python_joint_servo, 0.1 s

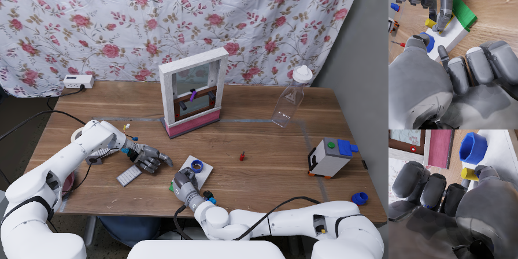R joints -12 -42 -104 -118 -120 -16 51, 434 20 40, 80 -33 -51, -46 -87 -15, 13, tips -34 -156 229, -33 -178 232, -13 -144 135, 8 -147 132, 29 -154 129. L joints 7 47 65 -75 -45 46 -47, 474 100 71, -55 -83 -8, 13 1 -99, 21, tips -58 150 223, -58 179 224, -25 147 126, -5 153 128, 13 161 121. Camera -9 17 968, 59 -1 -81, 1 -100 2
right.servo_j([-0.214, -0.738, -1.809, -2.059, -2.103, -0.274, 0.886])
right.gripper.move(0.013)
right.move_thumb(-0.034, -0.156, 0.229)
right.move_index(-0.033, -0.178, 0.232)
right.move_middle(-0.013, -0.144, 0.135)
right.move_ring(0.008, -0.147, 0.132)
right.move_little(0.029, -0.154, 0.129)
left.servo_j([0.114, 0.817, 1.129, -1.310, -0.787, 0.808, -0.827])
left.gripper.move(0.021)
left.move_thumb(-0.058, 0.150, 0.223)
left.move_index(-0.058, 0.179, 0.224)
left.move_middle(-0.025, 0.147, 0.126)
left.move_ring(-0.005, 0.153, 0.128)
left.move_little(0.013, 0.161, 0.121)

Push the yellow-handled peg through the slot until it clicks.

right.servo_j([-0.226, -0.728, -1.812, -2.038, -2.112, -0.284, 0.878])
right.gripper.move(0.000)
right.move_thumb(-0.035, -0.156, 0.230)
right.move_index(-0.033, -0.177, 0.231)
right.move_middle(-0.013, -0.144, 0.134)
left.gripper.move(0.023)
